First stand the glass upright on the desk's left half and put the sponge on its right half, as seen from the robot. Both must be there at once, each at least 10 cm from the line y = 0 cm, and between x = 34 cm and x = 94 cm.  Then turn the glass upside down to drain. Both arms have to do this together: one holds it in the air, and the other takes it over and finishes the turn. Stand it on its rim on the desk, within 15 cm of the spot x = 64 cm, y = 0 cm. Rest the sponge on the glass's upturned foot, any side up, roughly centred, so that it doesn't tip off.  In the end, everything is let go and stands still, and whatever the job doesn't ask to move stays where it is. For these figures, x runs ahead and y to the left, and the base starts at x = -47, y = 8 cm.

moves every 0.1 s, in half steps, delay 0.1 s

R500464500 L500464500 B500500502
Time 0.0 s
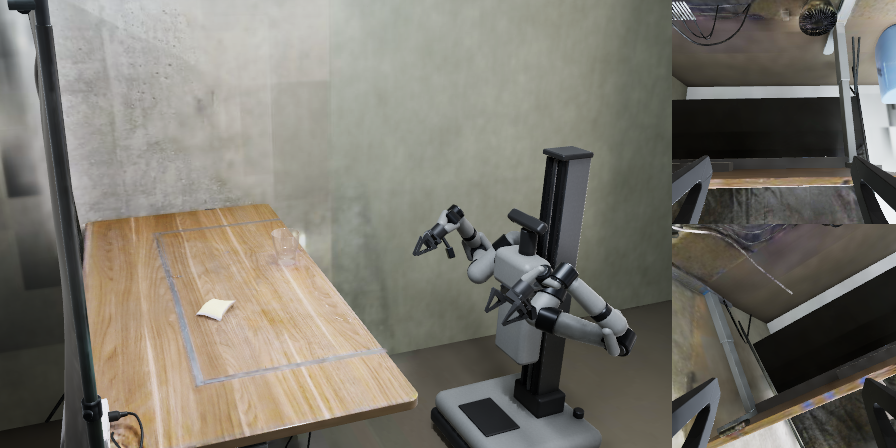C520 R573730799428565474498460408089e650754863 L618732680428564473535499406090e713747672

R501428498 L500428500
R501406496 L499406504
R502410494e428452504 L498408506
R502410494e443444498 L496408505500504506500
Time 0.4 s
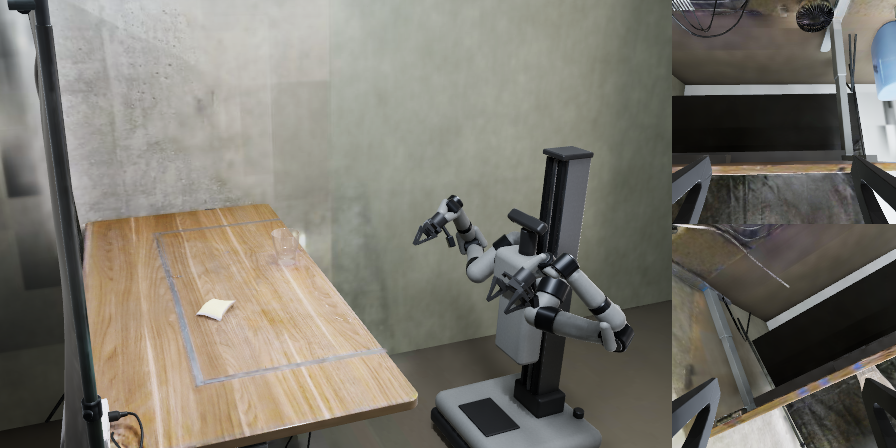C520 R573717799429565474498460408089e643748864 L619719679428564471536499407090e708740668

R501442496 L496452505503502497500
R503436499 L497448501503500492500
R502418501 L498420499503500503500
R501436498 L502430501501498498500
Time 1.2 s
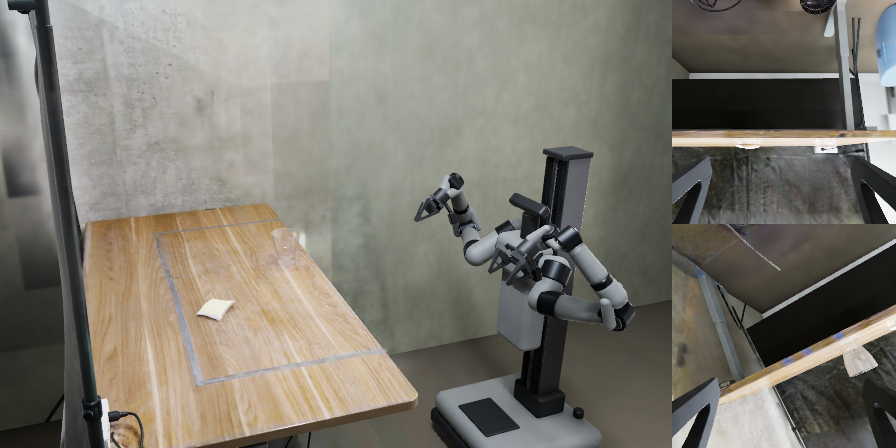C520 R573694799428565473499461408089e636728864 L618697679427563473535500406090e705721666

R501436498 L501434503499500502500
R501452498 L501448503499500497500
R501436498 L503430499
R501418498 L500414500502502505500
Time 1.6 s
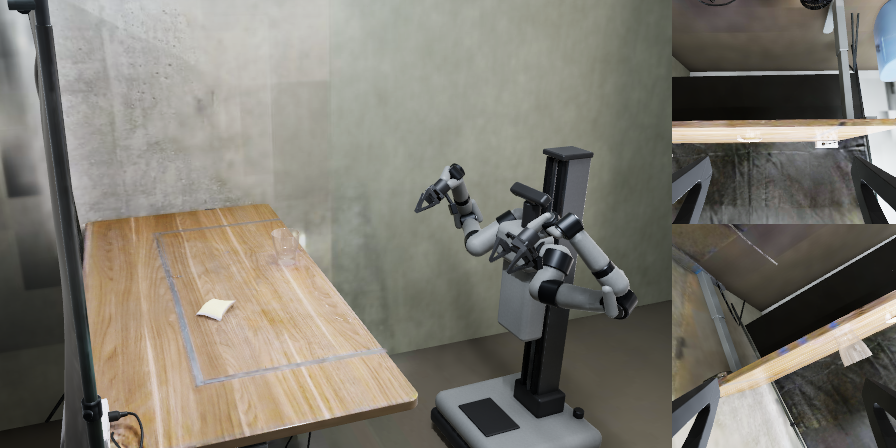C520 R573686799428565473498460408089e637720864 L618689680428564473535499406090e705712666

R501436498 L502432501501500498500
R503432499 L501428498501500503500
R502452501 L502446501499498496500
R500436500 L501432503499500502500
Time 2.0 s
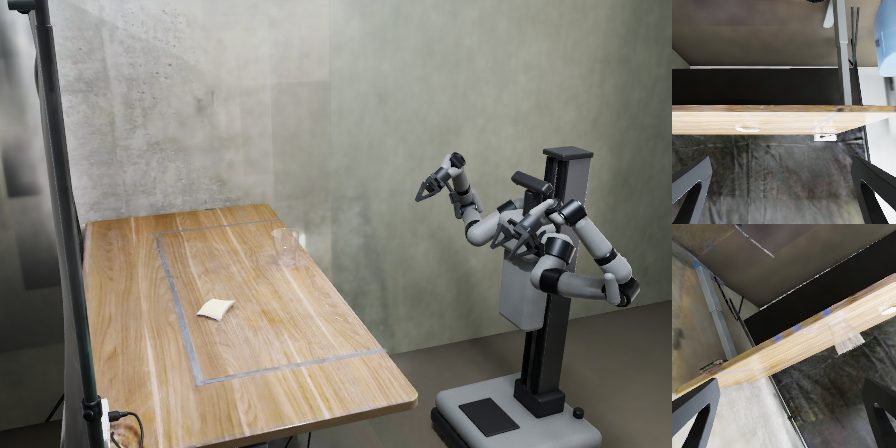C520 R573674799428565474498461408089e636708864 L618677679427563473535501406090e705701666

R501454498 L503448503499500497500
R501436498 L502432501500500500500
R501452498 L502448501499500497500
R501436498 L502432501
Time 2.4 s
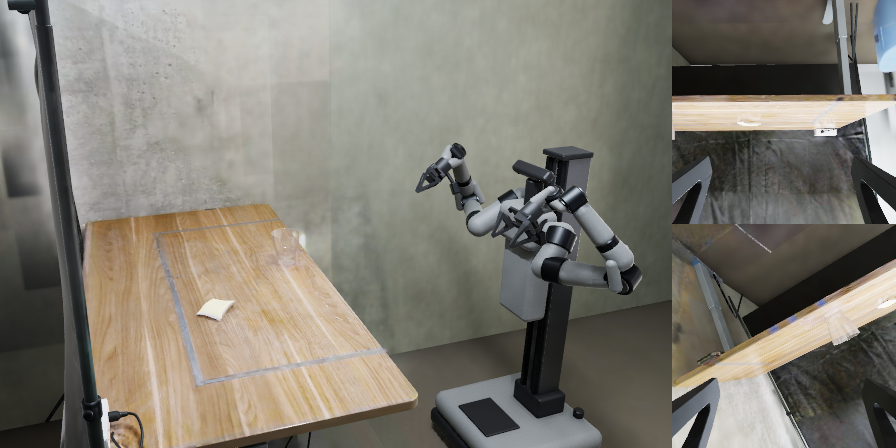C520 R573666799429565473498460408089e637700864 L618669680428563473535500406090e705692666

R500418500 L500414500501502504500
R500436500 L502432501501500498500
R503432499 L501428498501500503500
R503454499 L504446501499498496500
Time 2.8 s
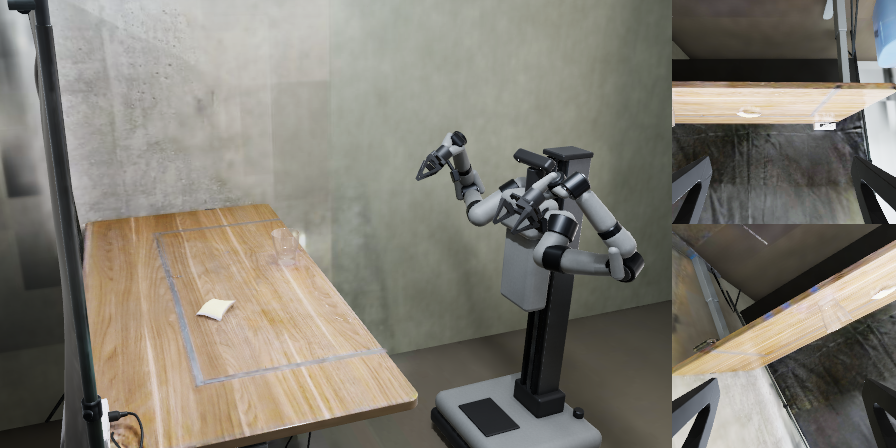C520 R572655799428564473498460408089e636689864 L618658679427563473535501406090e705682666

R501436498 L501432503499500502500
R501452498 L503448503499500497500
R501436498 L502432501499500502500
R503452499 L502448501499500497500
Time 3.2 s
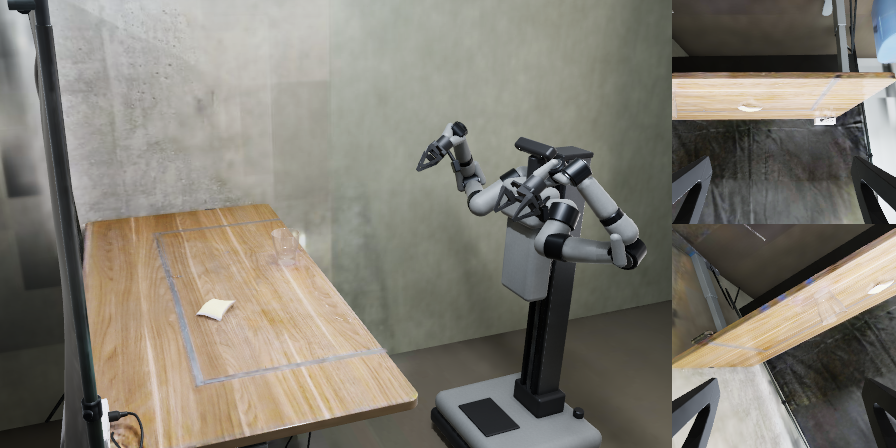C520 R573645799429565473498460408089e637678864 L618648680428563473535500406090e705671666

R501436498 L502432501
R500416500 L500416500501502504500
R501436498 L502432501501500498500
R503432497 L501428498501500503500
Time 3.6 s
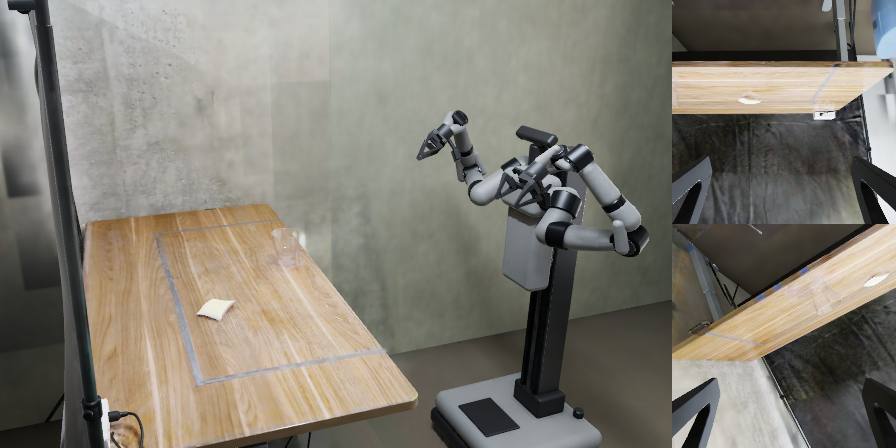C520 R572634799428565473498460408089e636668864 L618637679427563473535500406090e705661666

R503454499 L502446501499498497500
R500436500 L501432503499500502500
R501452498 L503448503499500497500
R501472498 L502466501
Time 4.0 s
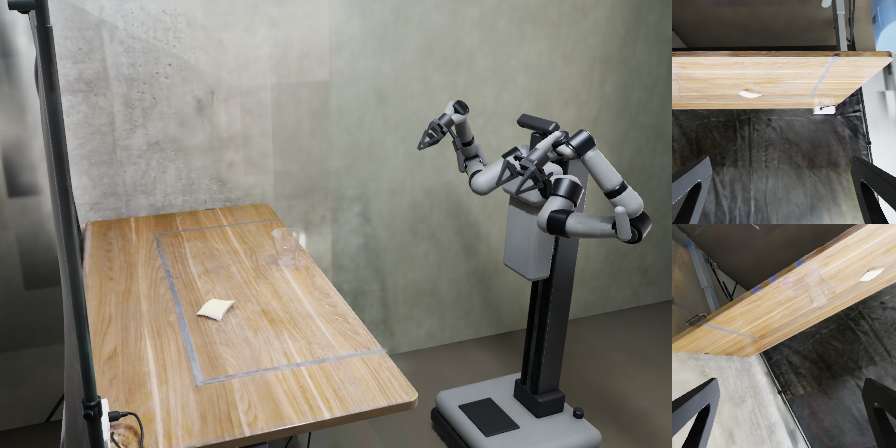C520 R573625799429565473498460408089e637659864 L618628680428563473535500406090e705651666

R501488498 L502484501
L502494501
hold
hold
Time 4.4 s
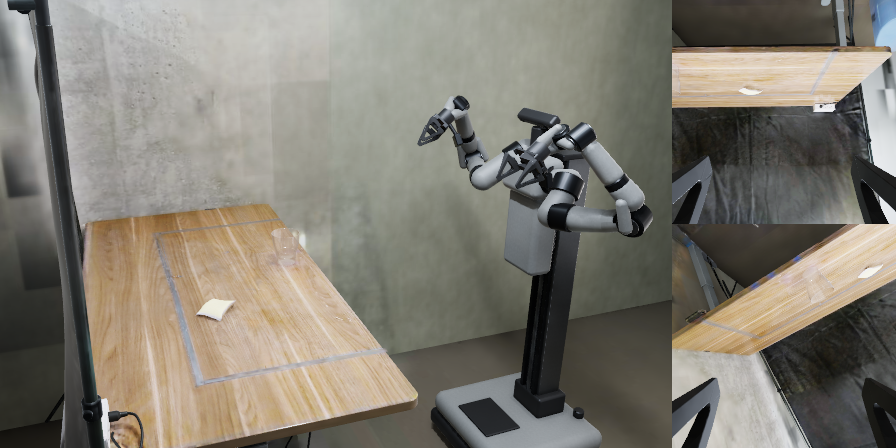C520 R573622799429565473498460408089e637655864 L618624680428564473535499406090e705647666

hold
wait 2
B505500500
B510500500
B515500500
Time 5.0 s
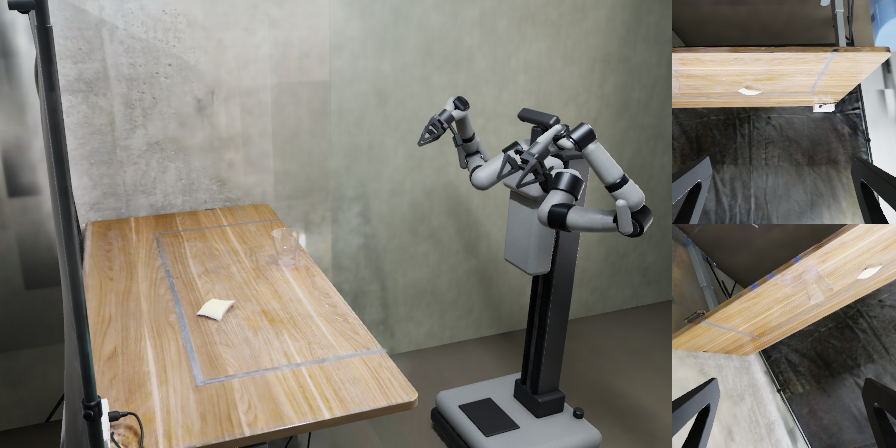C520 R572623799429565473498460408089e637656863 L618624680428564473535499406090e705647666

B518501500
B519501500
B519501500
B519501500
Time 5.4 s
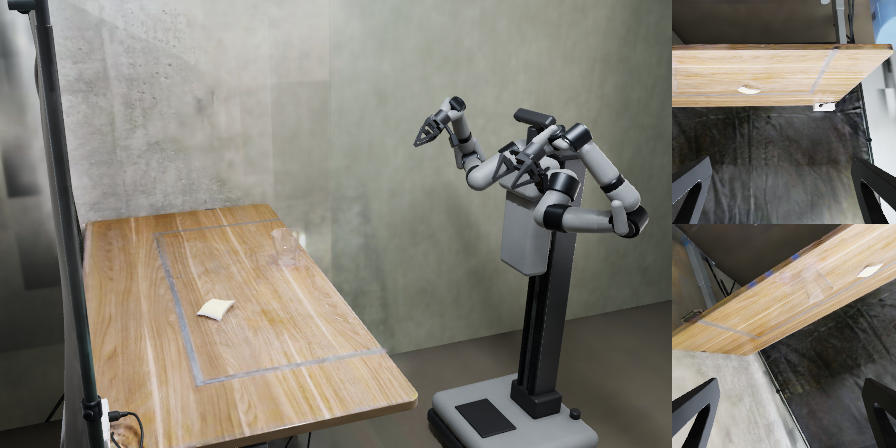C520 R568623797429565473498460408089e633656862 L614624678428564473535499406090e701647665

B519501500
B519501500
B519501500
B519501500
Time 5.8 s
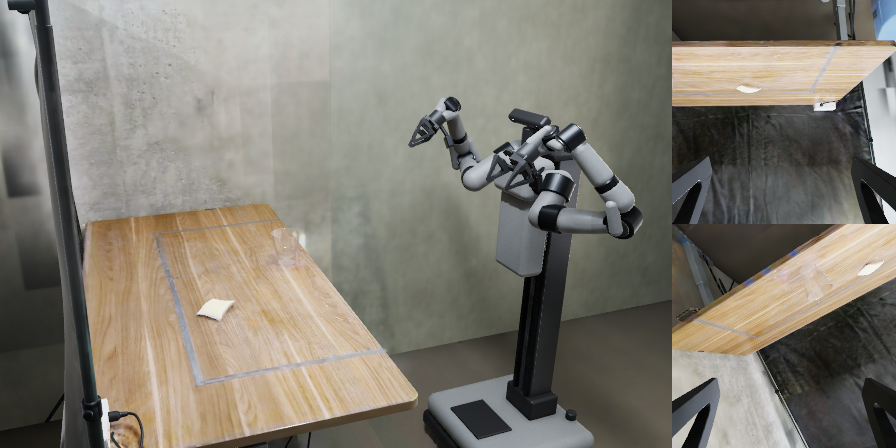C520 R564623795429565473498460408089e628656860 L610624677428564473535499406090e696647663

B519502500
B519502500
B519502500
B519502500
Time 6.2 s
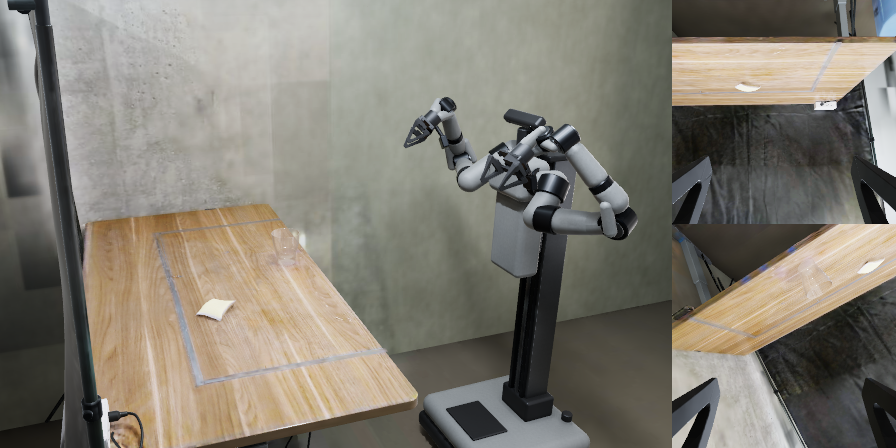C520 R560623794429565473498460408089e624656859 L605624675428564473535499406090e692647662

B519501500
B519501500
B519501500
B519501500
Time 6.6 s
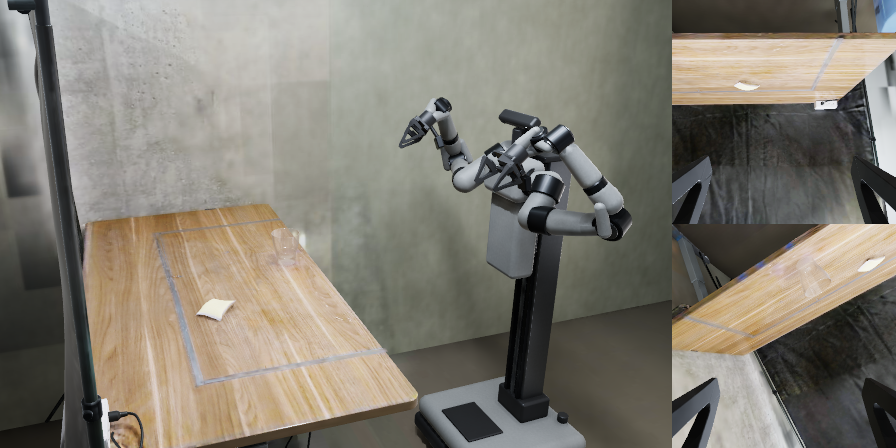C520 R555623792429565473498460408089e620656857 L601624673428564473535499406090e688647660

B519502500
B519502500
B519502500
B519502500
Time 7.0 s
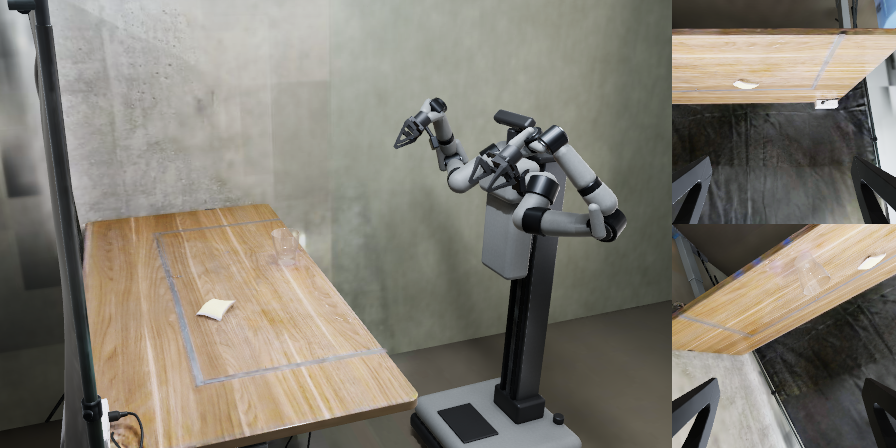C520 R550623790429565473498460408089e615656855 L596624671428564473535499406090e682647658

B519501500
B519501500
B519501500
B519501500
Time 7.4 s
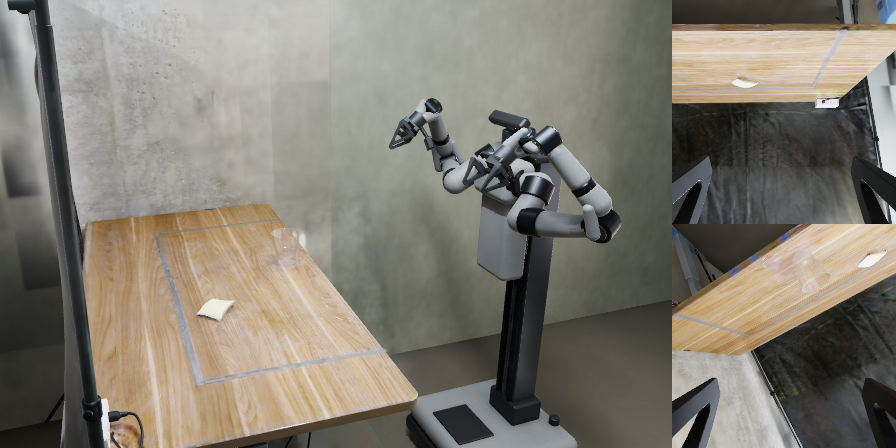C520 R545623788429565473498460408089e610656853 L591624669428564473535499406090e678647656

B519501500
B519502500
B519502500
B519502500
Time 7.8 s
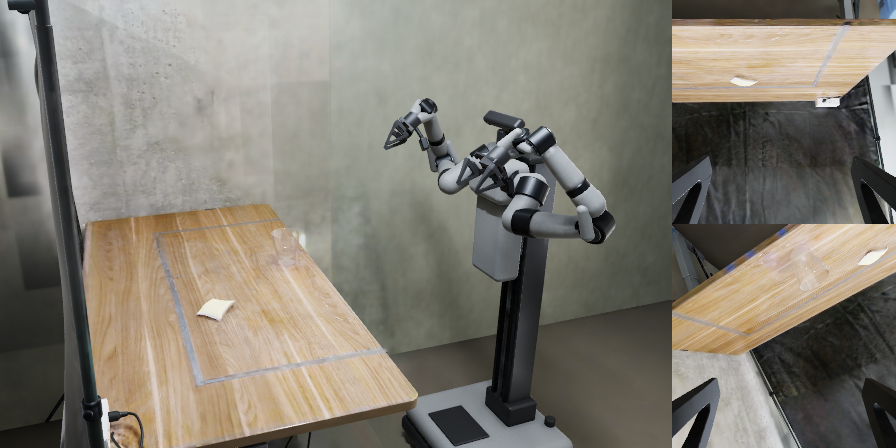C520 R540623786429565473498460408089e605656851 L586624668428564473535499406090e673647654

B519502500
B519501500
B519501500
B519501500
